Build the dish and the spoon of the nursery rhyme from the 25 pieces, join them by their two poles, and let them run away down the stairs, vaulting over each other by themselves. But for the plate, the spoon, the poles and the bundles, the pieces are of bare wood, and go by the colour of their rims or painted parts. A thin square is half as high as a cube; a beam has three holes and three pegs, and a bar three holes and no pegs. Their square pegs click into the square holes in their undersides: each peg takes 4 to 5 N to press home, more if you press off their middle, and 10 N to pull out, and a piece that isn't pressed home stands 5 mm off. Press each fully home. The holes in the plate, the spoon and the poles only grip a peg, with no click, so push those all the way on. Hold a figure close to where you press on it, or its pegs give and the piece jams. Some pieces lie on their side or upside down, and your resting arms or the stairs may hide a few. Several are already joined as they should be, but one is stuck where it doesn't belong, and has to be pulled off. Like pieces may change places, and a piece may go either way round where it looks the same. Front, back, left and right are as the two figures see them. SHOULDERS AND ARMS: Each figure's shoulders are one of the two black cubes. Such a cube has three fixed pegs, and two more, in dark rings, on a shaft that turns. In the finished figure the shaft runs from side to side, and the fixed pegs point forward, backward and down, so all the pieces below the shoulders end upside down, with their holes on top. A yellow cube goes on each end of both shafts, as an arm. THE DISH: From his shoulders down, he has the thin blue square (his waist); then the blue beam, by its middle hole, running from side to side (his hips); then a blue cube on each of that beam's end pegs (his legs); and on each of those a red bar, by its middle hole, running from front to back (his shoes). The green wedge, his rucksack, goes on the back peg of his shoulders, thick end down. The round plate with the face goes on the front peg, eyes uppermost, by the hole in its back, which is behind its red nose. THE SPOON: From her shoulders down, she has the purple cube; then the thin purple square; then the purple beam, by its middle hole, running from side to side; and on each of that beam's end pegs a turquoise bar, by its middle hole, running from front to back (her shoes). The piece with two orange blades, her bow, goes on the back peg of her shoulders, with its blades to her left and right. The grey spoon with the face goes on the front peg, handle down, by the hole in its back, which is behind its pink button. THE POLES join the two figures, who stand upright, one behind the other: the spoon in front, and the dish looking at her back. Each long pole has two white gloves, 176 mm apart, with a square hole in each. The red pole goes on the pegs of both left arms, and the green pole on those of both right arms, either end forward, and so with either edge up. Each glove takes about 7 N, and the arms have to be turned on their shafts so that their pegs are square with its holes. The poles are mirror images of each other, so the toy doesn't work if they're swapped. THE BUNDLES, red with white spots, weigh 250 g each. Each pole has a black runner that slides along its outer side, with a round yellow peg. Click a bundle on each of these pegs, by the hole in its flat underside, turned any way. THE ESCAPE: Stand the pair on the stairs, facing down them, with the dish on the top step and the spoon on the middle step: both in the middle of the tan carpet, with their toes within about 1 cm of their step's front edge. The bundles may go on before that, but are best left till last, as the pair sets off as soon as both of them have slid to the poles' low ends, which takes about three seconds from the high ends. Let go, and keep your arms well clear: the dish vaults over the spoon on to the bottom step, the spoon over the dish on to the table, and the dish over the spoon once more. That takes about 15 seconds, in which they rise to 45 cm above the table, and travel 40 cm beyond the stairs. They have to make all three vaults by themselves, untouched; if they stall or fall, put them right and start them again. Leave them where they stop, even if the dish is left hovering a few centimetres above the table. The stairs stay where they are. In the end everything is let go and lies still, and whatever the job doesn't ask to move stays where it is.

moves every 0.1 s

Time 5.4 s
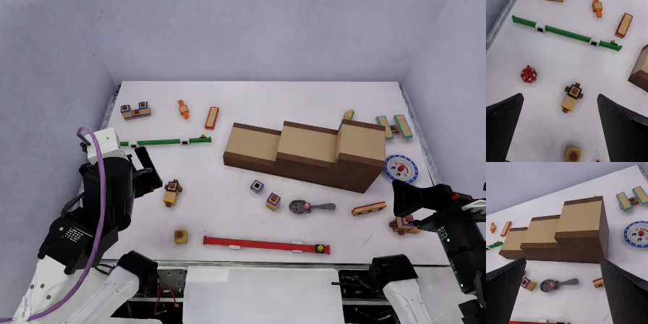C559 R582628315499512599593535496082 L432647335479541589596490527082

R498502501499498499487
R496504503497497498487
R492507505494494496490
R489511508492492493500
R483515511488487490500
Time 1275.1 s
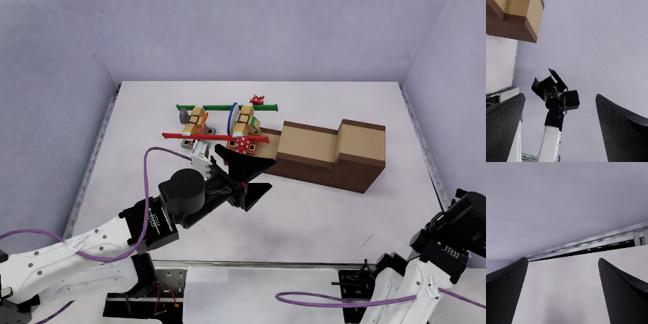C559 R636666313590533529497571430078 L511634325573515567505402516079

L500503501
L500503501
L500502501
L500502501
L500502500
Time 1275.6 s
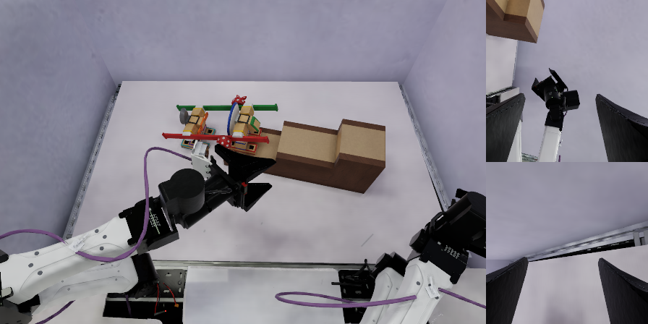C559 R636666313590533529497571430078 L511634325573515567505402516079

hold
hold
hold
hold
hold
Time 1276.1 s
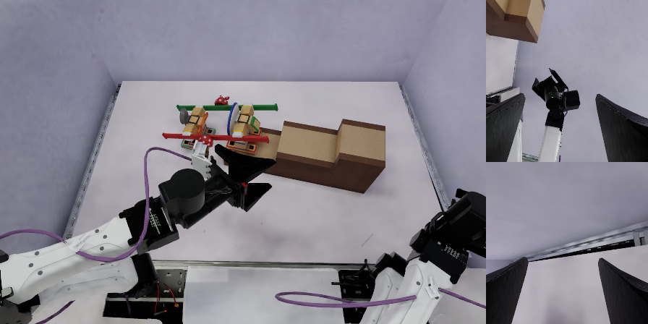C559 R636666313590533529497571430078 L511634325573515567506402517079

hold
hold
hold
hold
hold
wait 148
done
